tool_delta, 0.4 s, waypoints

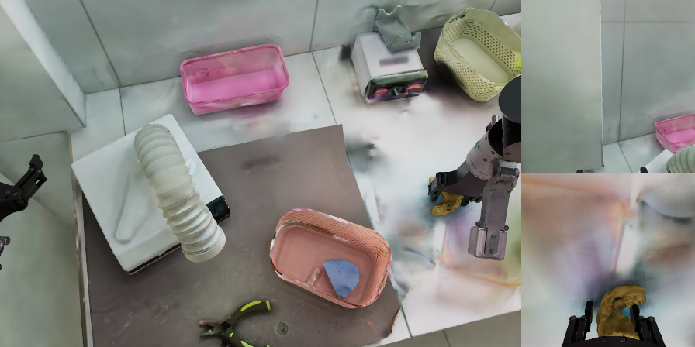R 336 754 291, 0 100 0, -99 0 17, 45. L -334 545 254, 5 28 96, 100 -2 -5, 71. Camera 767, 0 91 41, 100 0 0

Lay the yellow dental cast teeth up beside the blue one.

R500500498500500501495
